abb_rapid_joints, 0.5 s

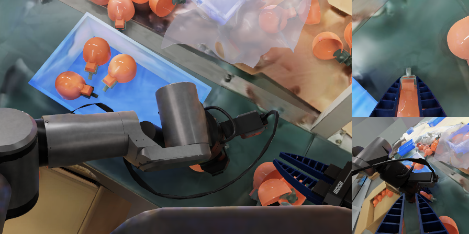R joints -19 -90 80 -116 132 42 117, 259 -176 211, 56 79 -27, 59 -60 -53, 20. L joints -65 18 -83 -76 -123 -54 -98, 327 -86 24, 9 -29 -95, -94 -35 2, 26. Camera 122 5 930, 29 -1 -96, -2 -100 0
T_ROB_R: MoveAbsJ [-18.9,-90.2,80.2,-115.9,132.0,42.3,116.9], vmax, fine, tool0;
T_ROB_R: g_MoveTo 19.8;
T_ROB_L: MoveAbsJ [-64.8,17.9,-82.9,-76.0,-122.8,-54.1,-98.3], vmax, fine, tool0;
T_ROB_L: g_MoveTo 26.1;

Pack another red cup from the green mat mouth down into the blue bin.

T_ROB_R: MoveAbsJ [-3.4,-85.4,80.7,-119.1,108.2,37.3,98.2], vmax, fine, tool0;
T_ROB_R: g_MoveTo 20.1;
T_ROB_L: MoveAbsJ [-70.9,25.2,-77.4,-92.8,-121.2,-65.5,-111.3], vmax, fine, tool0;
T_ROB_L: g_MoveTo 0.0;
